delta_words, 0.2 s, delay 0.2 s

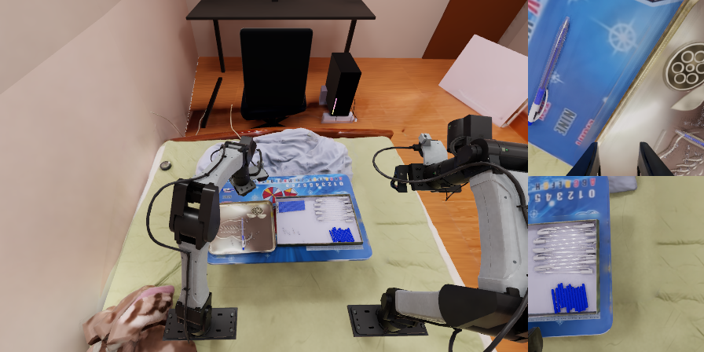R 396 492 387, 1 88 48, 100 0 -2, 98. L -94 706 525, -4 99 15, 53 15 -83, 24. Camera 804, -1 76 65, 100 2 0

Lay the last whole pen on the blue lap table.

L down 24 near 114 tipnear 6 ccw 49 tipright 5 close 5
